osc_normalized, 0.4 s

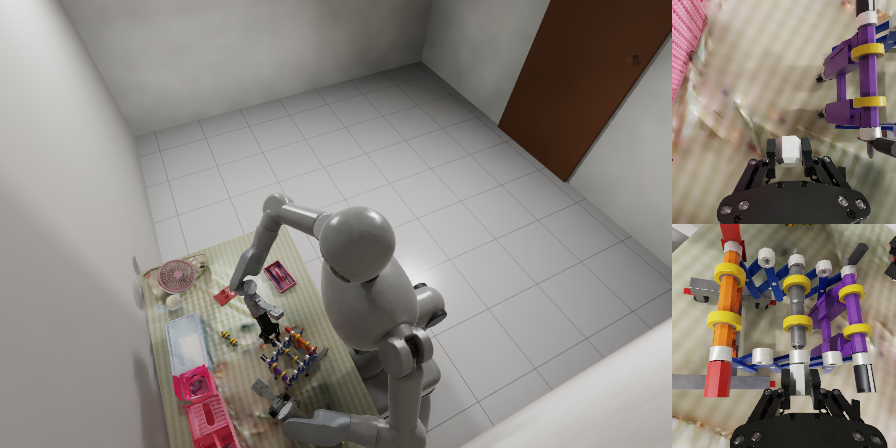R 317 -128 149, -14 75 -65, 86 42 29, 18. L 391 85 151, 17 -50 -85, -90 -43 8, 23. Camera 327 463 1615, -26 -56 -79, -90 43 0

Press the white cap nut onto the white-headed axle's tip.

[0.000, 0.000, 0.000, 0.000, 0.000, 0.000, 0.84, -0.214, 0.058, -0.039, -0.312, 0.261, 0.212, 1.00]
